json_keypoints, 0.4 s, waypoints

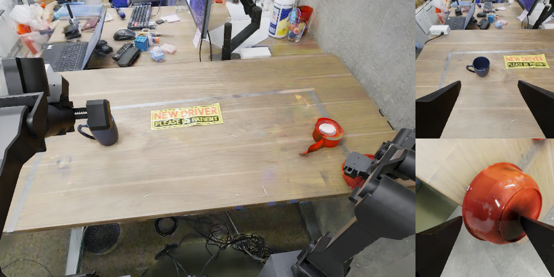R 220 -520 43, 30 -34 -89, 60 -66 46, 86. L 349 252 289, 76 -1 -65, -1 -100 0, 86. Camera -120 15 723, 64 -9 -76, -14 -99 0
{"right": {"points": [183.6, -479.0, 150.2, 188.2, -485.0, 19.3, 251.9, -554.5, 67.6]}, "left": {"points": [258.2, 252.7, 367.0, 348.7, 199.1, 288.7, 349.9, 305.1, 289.2]}}

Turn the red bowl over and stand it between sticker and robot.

{"right": {"points": [134.6, -436.1, 102.9, 183.6, -484.9, -8.5, 225.5, -527.5, 78.7]}, "left": {"points": [258.0, 252.8, 367.0, 348.6, 199.2, 288.8, 349.6, 305.2, 289.2]}}
